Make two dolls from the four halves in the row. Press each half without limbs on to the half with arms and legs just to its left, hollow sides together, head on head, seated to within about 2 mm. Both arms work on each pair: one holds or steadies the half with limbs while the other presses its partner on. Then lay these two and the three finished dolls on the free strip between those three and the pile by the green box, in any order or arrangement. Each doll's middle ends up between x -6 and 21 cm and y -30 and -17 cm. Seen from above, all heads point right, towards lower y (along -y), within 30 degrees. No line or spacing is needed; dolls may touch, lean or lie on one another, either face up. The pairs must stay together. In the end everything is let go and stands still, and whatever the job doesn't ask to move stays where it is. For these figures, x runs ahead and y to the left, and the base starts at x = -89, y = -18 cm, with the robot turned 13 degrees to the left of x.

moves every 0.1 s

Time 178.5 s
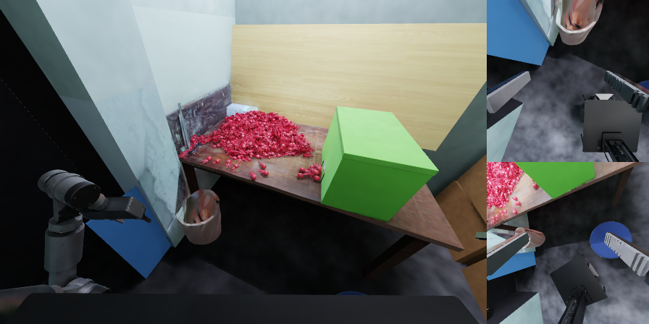C539 R617577282496584554576538447092e673554226 L402641337501596529600499501092e396625280 E500539

L511503501499503499500e504501500
L542509505499512496500e517503501
L581514505498522492500e532504501
L611514498497529490500e543503502
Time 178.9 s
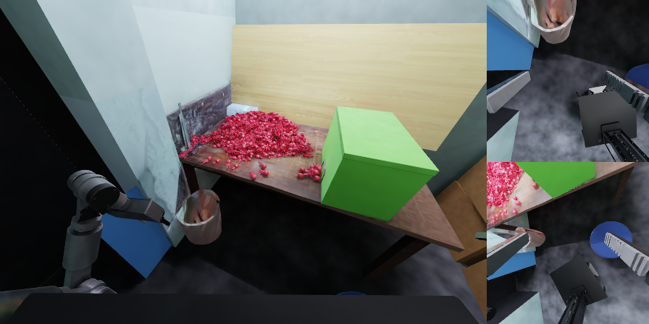C539 R617577282496584554576538447092e673554226 L426645337514596524597492478092e404626280 E500539

L630509487498533488500e550501501
L632501476499533487500e551499499
L620493468500531488500e547496498
L595488468501524490500e539494498
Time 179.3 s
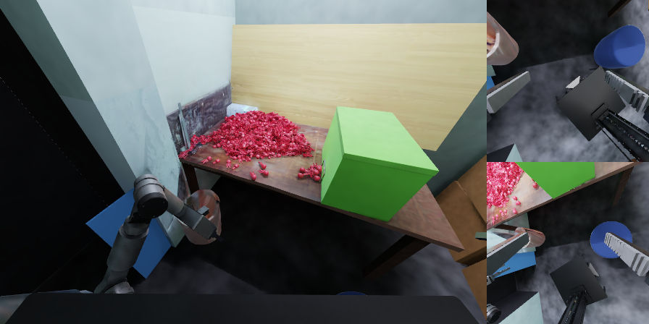C539 R617577282496584554576538447092e673554226 L478645326538592510574477437092e423625280 E500539

L556490480501514494500e523496499
L522496493500505497500e509498500
L504498501
L501499502
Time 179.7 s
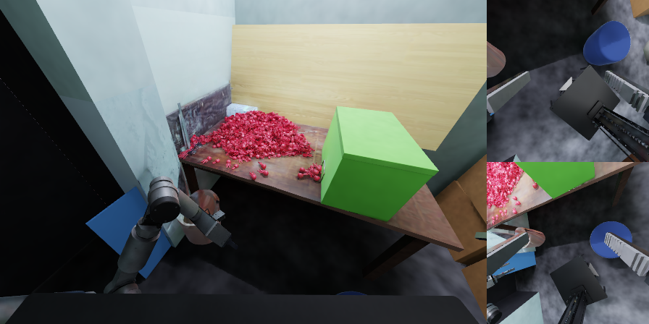C539 R617577282496584554576538447092e673554226 L488644321542591506567474431092e428624279 E500539

L500499502
L500499502
L501499502
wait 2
B505500503
B510500504
B515500506
B518500506
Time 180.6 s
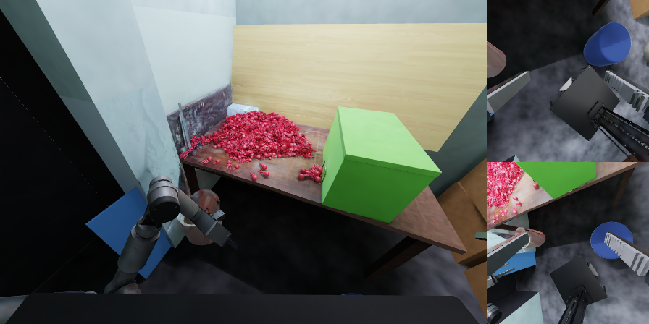C539 R613577280495584554576538448092e670554225 L484644319542591506568474431092e425624277 E500539

B519500506
B519500506
B518500506
B518500506
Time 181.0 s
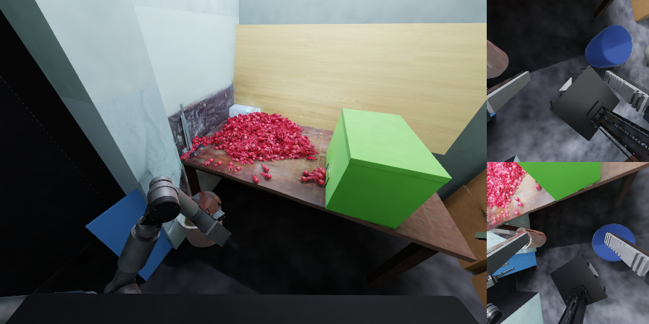C539 R616578283495584554576538448092e673554227 L487644322542591507568474431092e428625280 E500539

B518500507
B518500507
B519500506
B519500506
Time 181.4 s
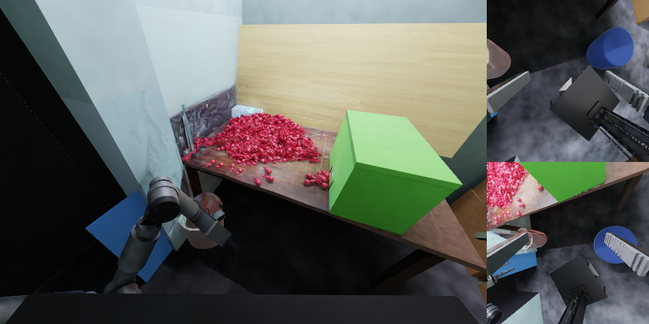C538 R614576283496584554576538447092e670553227 L485643323542591506567474431092e425623281 E500539

B519500506
B518501506
B518501506
B518501506
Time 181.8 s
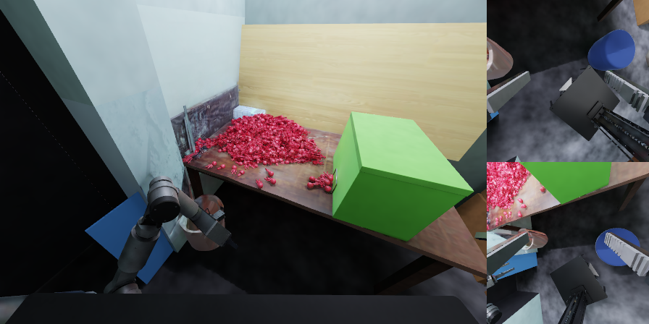C538 R618576283495584554576538447092e674553228 L489643323542591506568474431092e430624280 E500539

B518500506
B519500506
B519500507
B519501507
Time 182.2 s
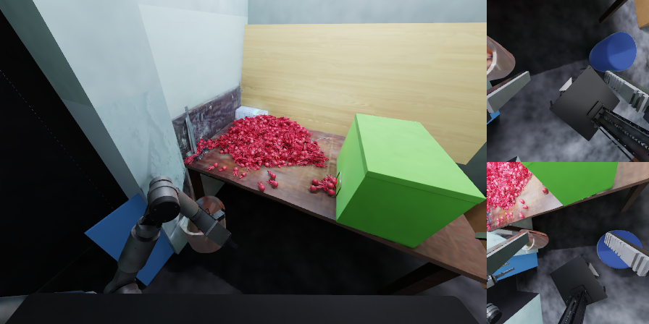C539 R616583283495584554577538448092e673560228 L487650322542591507568474432092e427631279 E500539

B518501506
B518501506
B518500506
B518500506
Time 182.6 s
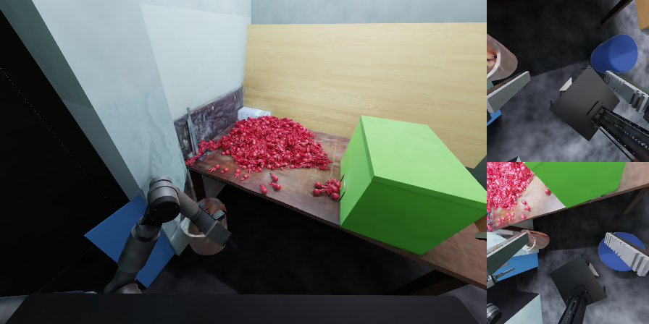C539 R613573283496584554576538447092e669550227 L484640323542591506567474431092e425620281 E500539

B519500506
B519501506
B519501506
B519501506
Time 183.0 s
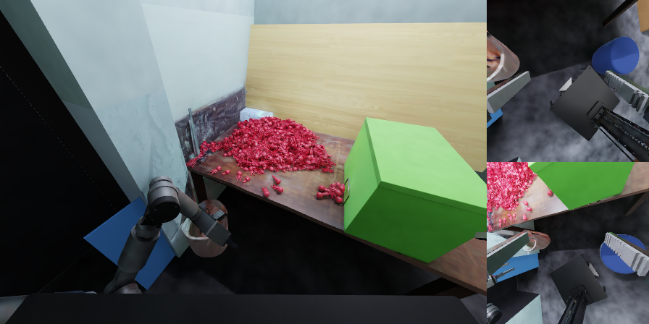C539 R617578282495584554576538448092e673555227 L488645321542591507568474431092e428625279 E500539

B518500506
B518500506
B518500507
B518501507
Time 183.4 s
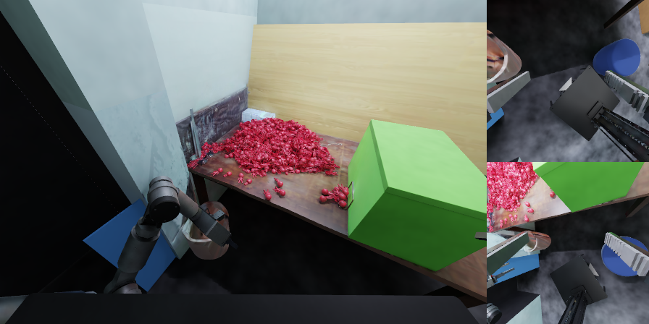C539 R618578282495584554576538448092e675555226 L489645321542591507568474431092e429625279 E500539

B518501506
B519501506
B519500506
B519500506
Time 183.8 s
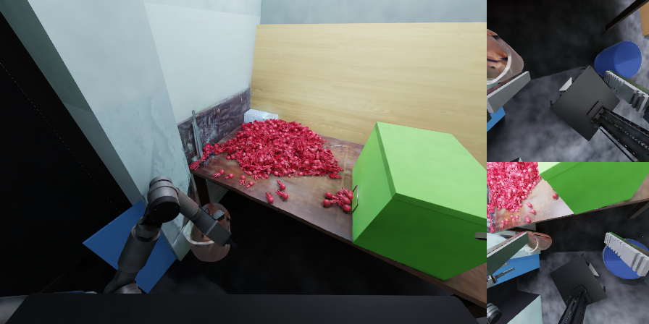C539 R617579281495584554576538448092e673555226 L487645320542591507568474431092e428626278 E500539

B519500506
B518500506
B518501506
B518501506
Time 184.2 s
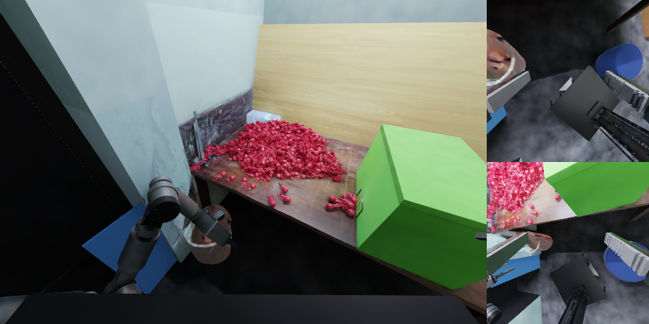C539 R617577283495584554576538448092e673554228 L488644322542591507568474431092e428624280 E500539

B518501506
B519500507
B519500507
B519500506
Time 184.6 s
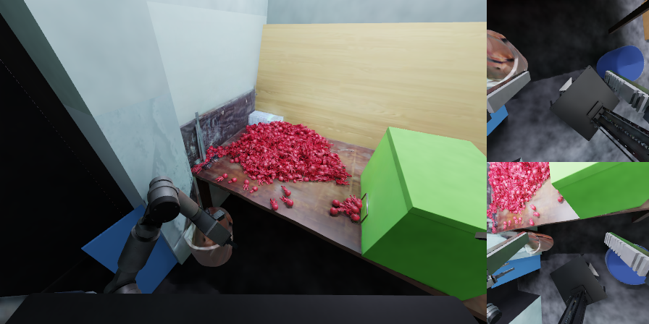C538 R616576282495584554576538448092e673553226 L487643321542591507568474431092e428624278 E500539

B519500506
B518501506
B518501506
B518501506
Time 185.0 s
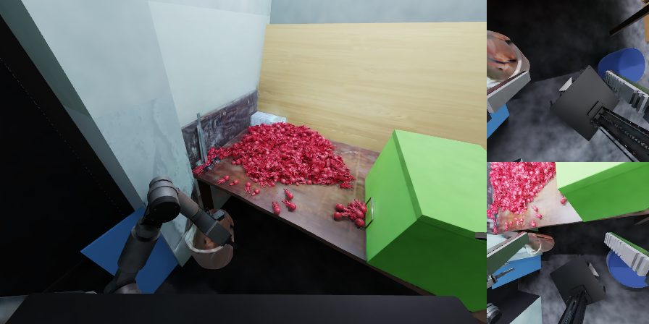C539 R616578281495584554577538448092e673555226 L487645320542591507568474432092e427626277 E500539

B518500506
B519500506
B519500507
B519500506
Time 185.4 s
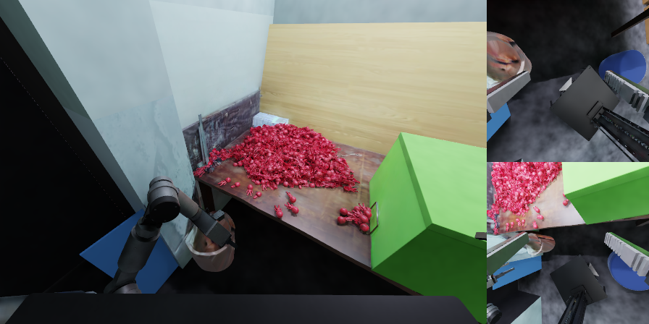C538 R613575284496584554576538447092e669552228 L485642325542591506567474430092e425622284 E500539

B519501506
B518501506
B518501506
B518500507
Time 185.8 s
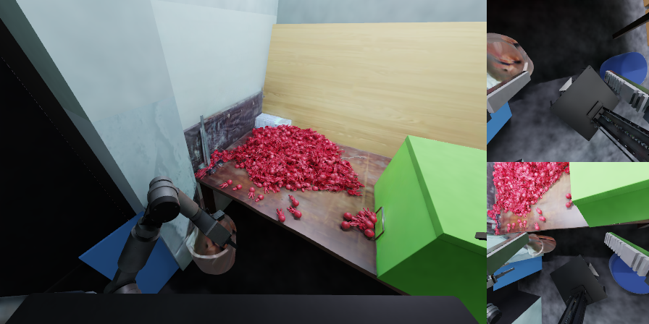C538 R615577284495584554576538447092e671554229 L486644324542591506568474431092e426625281 E500539

B519500507
B519500506
B519500506
B519501506
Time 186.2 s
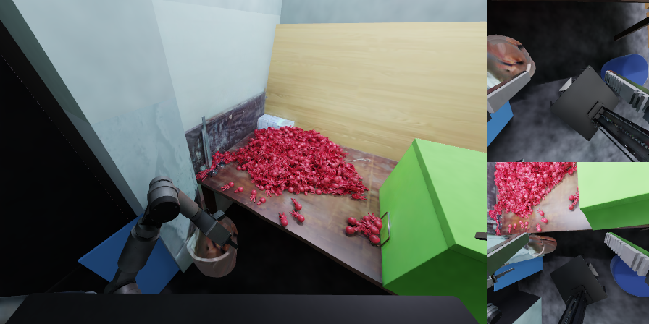C539 R617577281495584554577538449092e674554227 L488644319542591507569474432092e429625276 E500539

B518501506
B518501506
B518500506
B518500506
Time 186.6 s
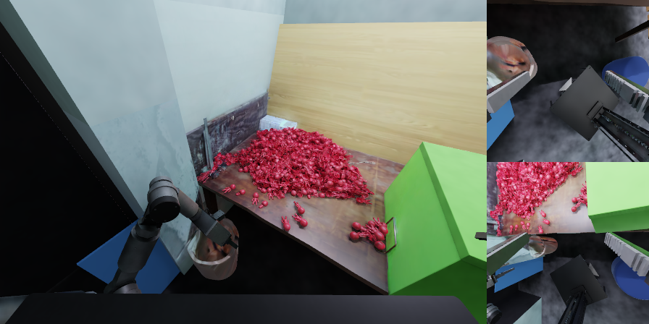C538 R617577283495584554577538448092e674554228 L488643321542591507568474432092e429624278 E500539

B519500507
B519500507
B519500506
B519500506
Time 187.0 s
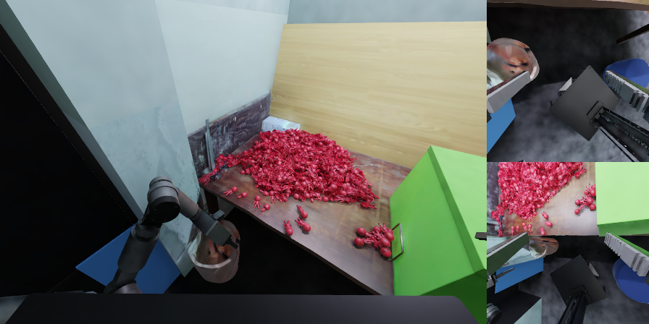C539 R617578281495584554576538447092e673555225 L488645320542591506568474431092e428625278 E500539

B518501506
B518501506
B518501506
B519500506
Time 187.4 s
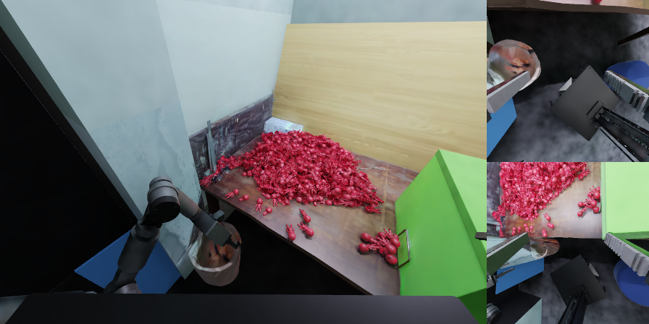C539 R612581280496584554576538447092e668557224 L483647320542591506567474431092e423628278 E500539

B519500506
B519500506
B519500506
B518500507
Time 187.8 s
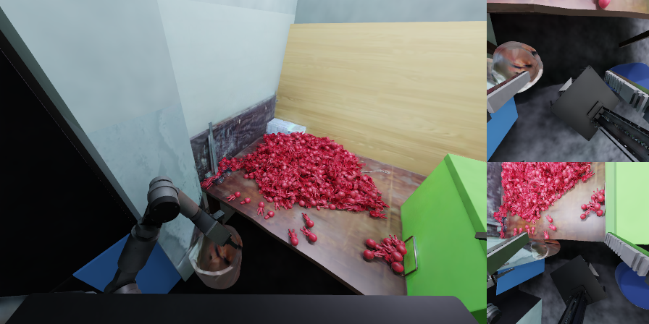C539 R614579283495584554576538448092e670556228 L484646322542591507568474432092e425626280 E500539

B518501507
B518501506
B519501506
B519500506
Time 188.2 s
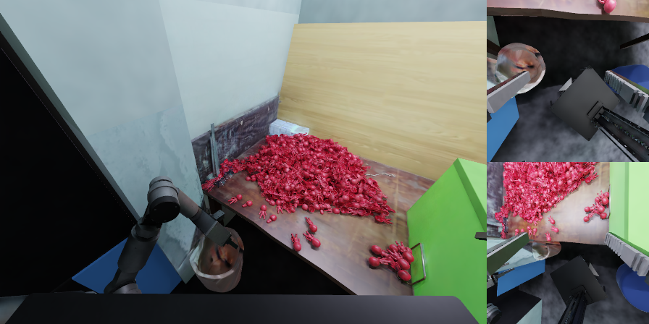C539 R616577280495584554576538447092e672554225 L487644320542591507568474431092e427624277 E500539

B519500506
B519500506
B518500506
B518500506
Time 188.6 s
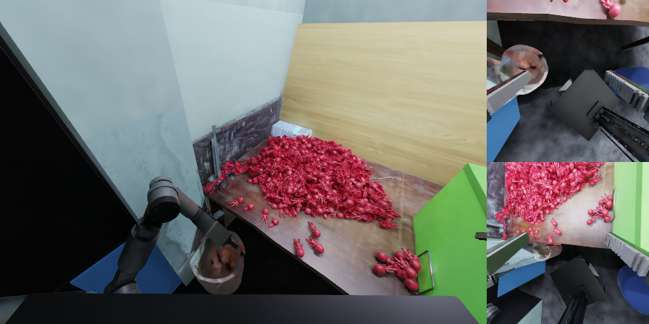C539 R616578284495584554577538448092e673555229 L486645322542591507568474432092e427625279 E500539

B518500506
B519501506
B519501506
B519501506
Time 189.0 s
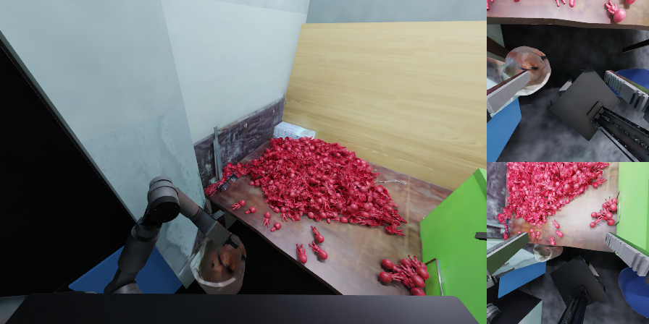C539 R617577285495584554577538448092e674554230 L488644323542591507568474432092e429625280 E500539

B519500507
B518500507
B518500506
B518500506
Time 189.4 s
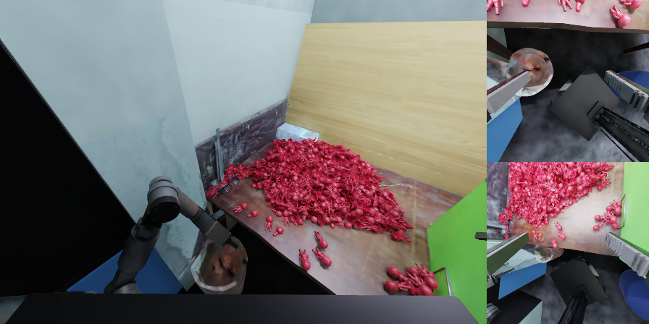C539 R617577282496584554576538447092e673553226 L488643322542591506567474431092e429624280 E500539

B519500506
B519500506
B519500506
B518501506
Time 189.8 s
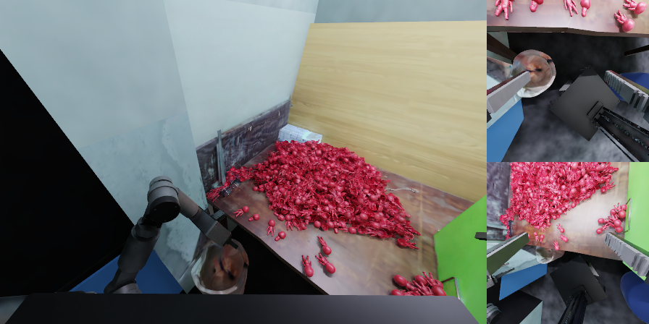C539 R617578283495584554577538448092e674555228 L488645322542591507568474432092e428625279 E500539

B518501507
B518501506
B519500506
B519500506
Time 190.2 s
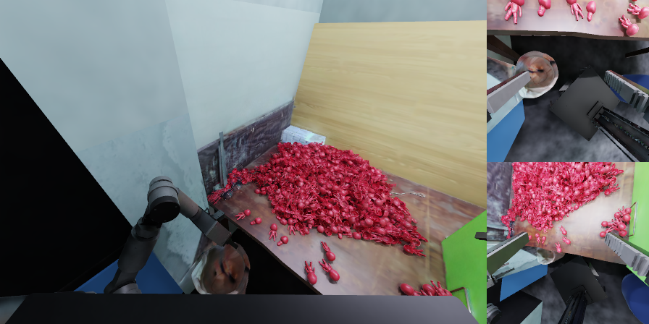C539 R617578282495584554577538448092e673554228 L487644321542591507568474432092e428625278 E500539

B519500506
B519500506
B519500506
B513500505
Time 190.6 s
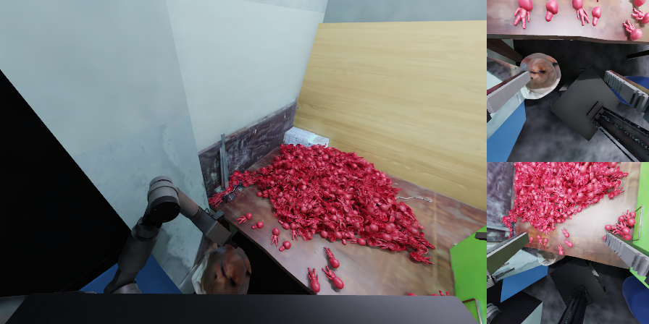C539 R616577282496584554576538447092e672553226 L487643323542591506567474431092e427624281 E500539

B508500503
hold
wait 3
B503505500
B504509500
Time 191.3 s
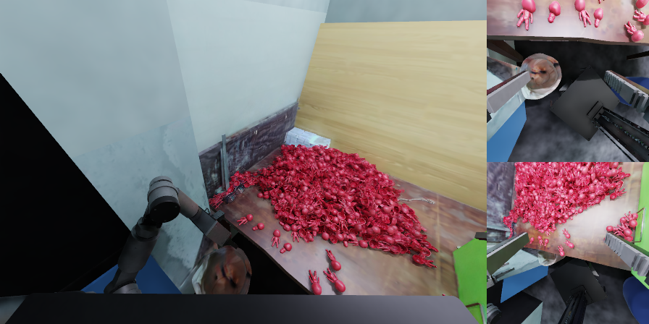C539 R612580283496584554576538447092e668557228 L484647323542591506567474431092e424627281 E500539

B505513500
B506516500
B505516500
B505516500
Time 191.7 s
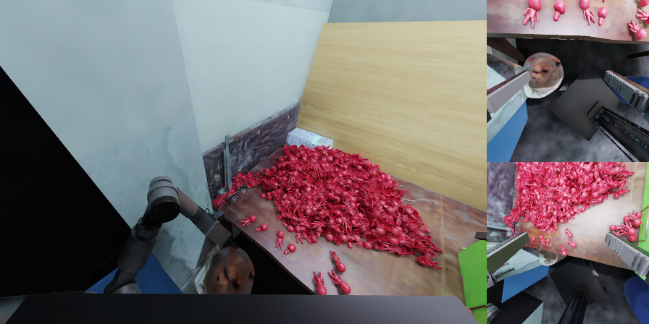C538 R614580284495584554576538448092e671557229 L485647324542591507568474431092e425627281 E500539

B505516500
B505516500
B504516500
B503512500
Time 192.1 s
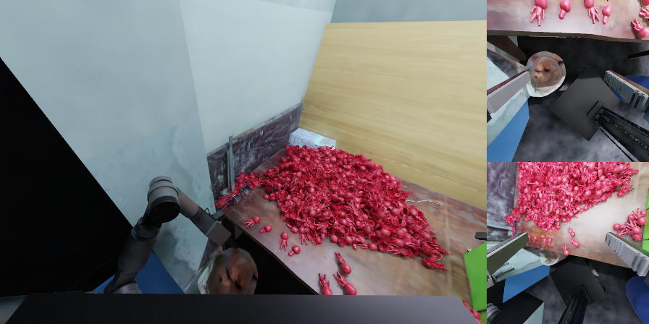C539 R615581279495584554576538448092e671558224 L485648318542591507568474431092e426628276 E500539

B501507500
hold
hold
R499500500e500498500
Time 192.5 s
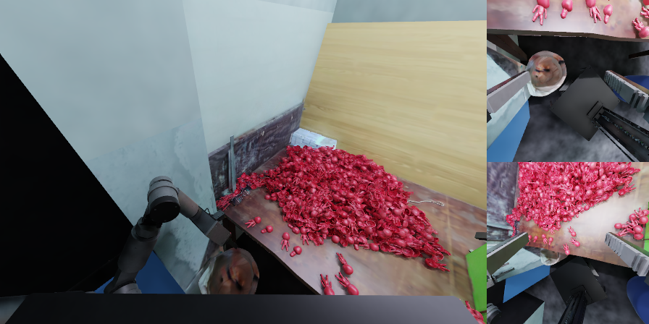C539 R615581279495584554576538448092e671557224 L486648318542591507568474431092e426628276 E500539

R497498499497501501500e499492498
R495495499494502503500e498482496
R492492499491503504500e497473496
R489490502489505505500e494464498
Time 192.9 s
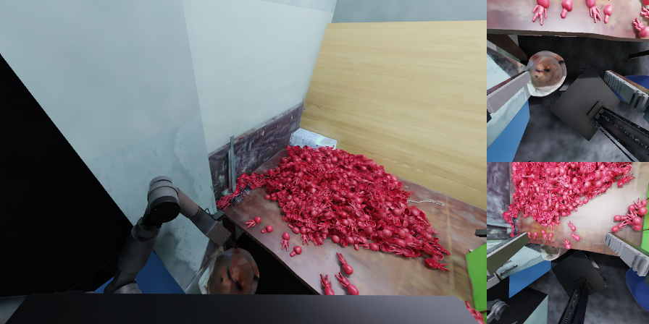C539 R612578279493589545573536441092e670548223 L486648318542591507568474431092e426628276 E500539

R486489506487506506500e491456502
R483488512486508506500e487450508
R481489520485510505500e482444517
R479494529485511504500e477443527
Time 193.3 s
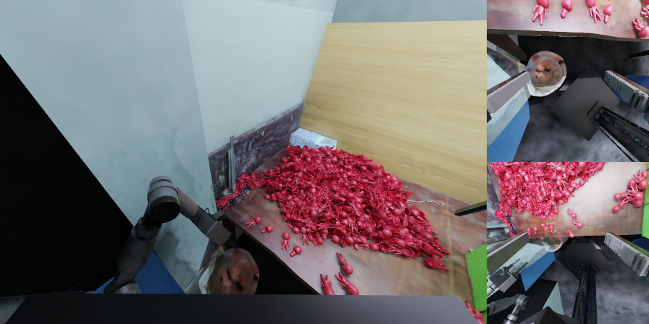C539 R605573286489596527561528426092e664527228 L486648318542591507568474431092e426628275 E500539

R476500538484512503500e471444538
R474508547485513502500e464448549
R473518554487514500500e459457558
R472529560488513498500e453467567
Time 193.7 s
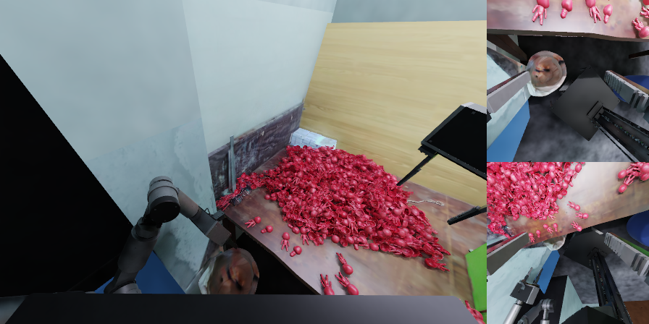C539 R593579310491599507541510409092e645507253 L486648318542591507568474431092e426628275 E500539

R471543563489512496500e447479575
R469555562492510495500e442493577
R466567559494508494500e439507576
R463575553495506494500e436521573
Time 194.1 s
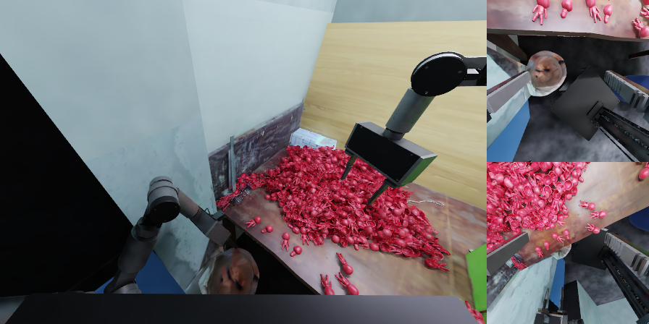C539 R581602334498600499529500404092e624506280 L486648318542591507568474431092e426628275 E500539

R460581545496503495500e435533566
R456582535498500495500e437542556
R450584526499498496500e437549547
R447582516500497498500e440551536
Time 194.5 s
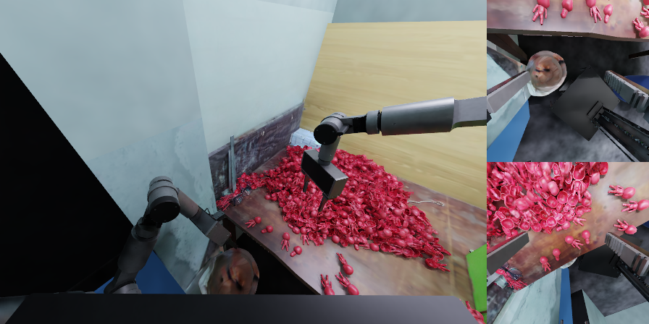C539 R562636349505600498528496404092e598523303 L486648318542591507568474431092e426628275 E500539

R445576507501496500500e445551525
R444568500501495501500e451548516
R447557495501495502500e457544509
R453547490500495503500e464536503
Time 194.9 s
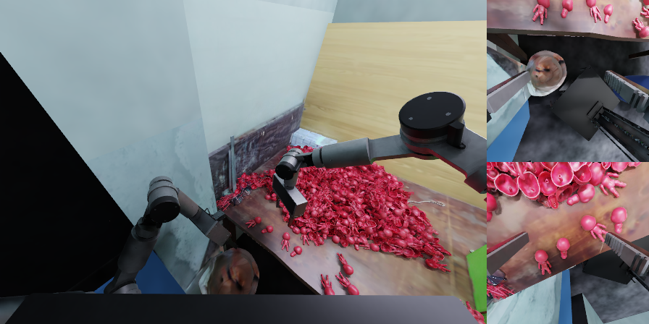C539 R540662350503600500535499406092e578541310 L486648318542591507568474431092e426628275 E500539

R460537489500496503500e472529500
R469527490500497502500e479522499
R481515493e488512499
R492506496e496504500
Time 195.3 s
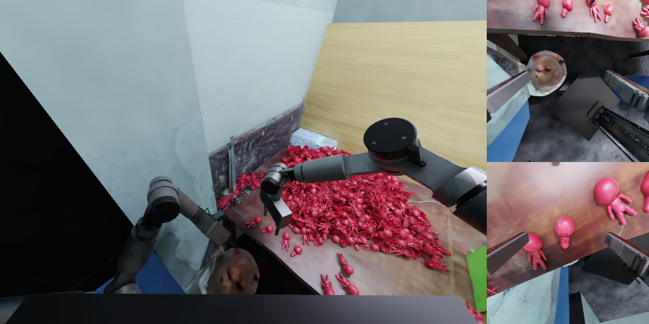C539 R530672347501600500538500407092e570550310 L486648318542591507568474431092e426628275 E500539

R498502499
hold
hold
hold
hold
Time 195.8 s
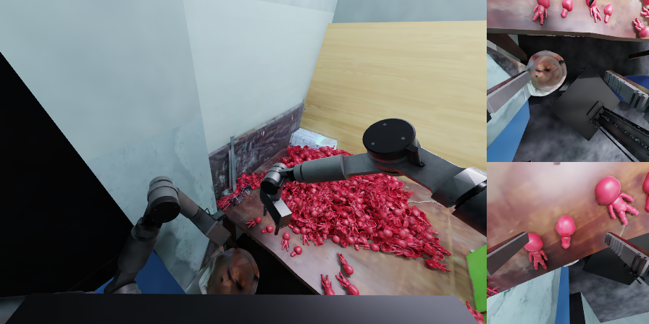C539 R529672347501600500538500407092e570550310 L486648318542591507568474431092e426628275 E500539

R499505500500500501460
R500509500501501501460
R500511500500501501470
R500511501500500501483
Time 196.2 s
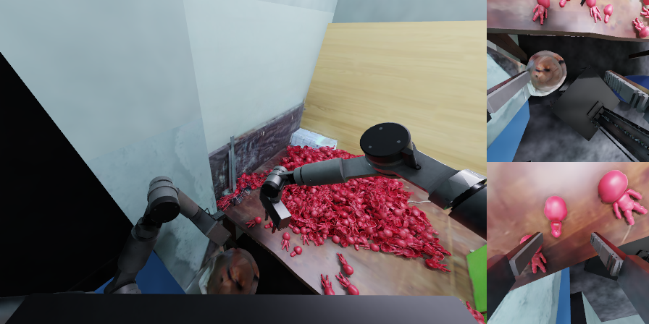C539 R529675347500600500537501407057e570553310 L486648318542591507568474431092e426628275 E500539

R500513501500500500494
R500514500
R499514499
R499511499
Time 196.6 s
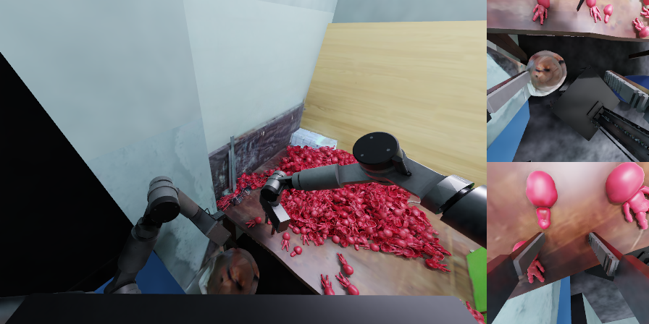C539 R529681347500600500537500407053e569557310 L486648318542591507568474431092e426628275 E500539

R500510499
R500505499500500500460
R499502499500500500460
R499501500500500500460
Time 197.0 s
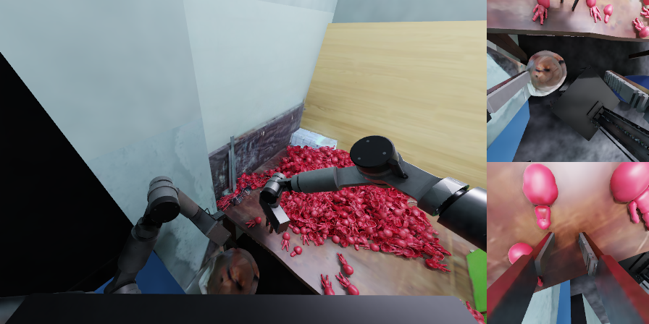C539 R529683347500600501537501407023e569559310 L486648318542591507568474431092e426628275 E500539

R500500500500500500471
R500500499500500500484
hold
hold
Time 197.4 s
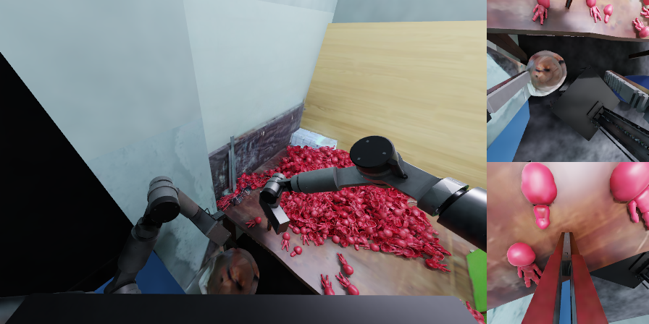C539 R529683347500600501537501407000e569557310 L486648318542591507568474431092e426628275 E500539

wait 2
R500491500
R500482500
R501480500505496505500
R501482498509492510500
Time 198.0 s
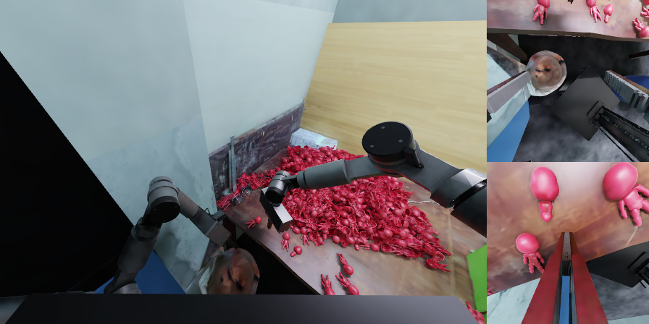C539 R529676346494600505541507409000e572550310 L486648318542591507568474431092e426628276 E500539

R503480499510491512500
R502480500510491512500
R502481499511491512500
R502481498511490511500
